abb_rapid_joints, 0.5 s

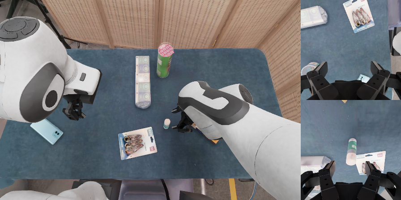R joints 26 -2 -9 -153 57 144 6, 374 -64 124, -5 50 -86, -99 -12 -1, 60. L joints -1 -41 1 -153 0 112 46, 328 251 316, -1 0 -100, -100 2 1, 85. Camera 152 3 862, 37 7 -93, 15 -99 -1
T_ROB_R: MoveAbsJ [25.9,-2.0,-8.8,-153.4,56.7,143.7,5.8], vmax, fine, tool0;
T_ROB_R: g_MoveTo 60.1;
T_ROB_L: MoveAbsJ [-0.8,-40.6,1.0,-153.1,0.5,111.7,45.9], vmax, fine, tool0;
T_ROB_L: g_MoveTo 85.0;

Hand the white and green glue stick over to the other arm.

T_ROB_R: MoveAbsJ [27.8,5.6,-6.4,-151.2,64.7,147.1,0.1], vmax, fine, tool0;
T_ROB_R: g_MoveTo 60.0;
